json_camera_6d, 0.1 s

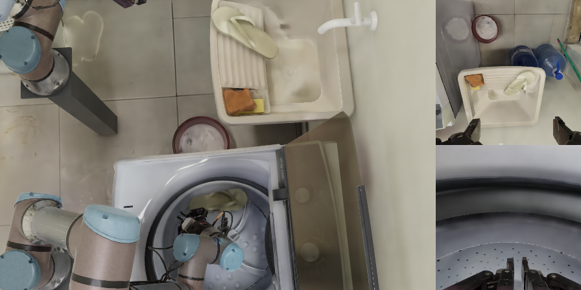R -117 240 1584, -51 -25 82, 59 -80 12, 12. L -176 -379 1116, 51 10 86, -5 -99 15, 88. Camera 2177, 0 -15 -99
{"right": {"position": [-0.117, 0.240, 1.584], "rotation": [-0.625, -0.552, -0.552, 0.593, -0.796, 0.125], "gripper": 0.012}, "left": {"position": [-0.176, -0.379, 1.116], "rotation": [-0.860, 0.120, 0.496, -0.053, -0.988, 0.147], "gripper": 0.088}}

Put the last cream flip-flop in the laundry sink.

{"right": {"position": [-0.043, 0.213, 1.591], "rotation": [-0.612, -0.677, -0.408, 0.724, -0.687, 0.055], "gripper": 0.038}, "left": {"position": [-0.176, -0.379, 1.116], "rotation": [-0.860, 0.120, 0.496, -0.053, -0.988, 0.147], "gripper": 0.088}}
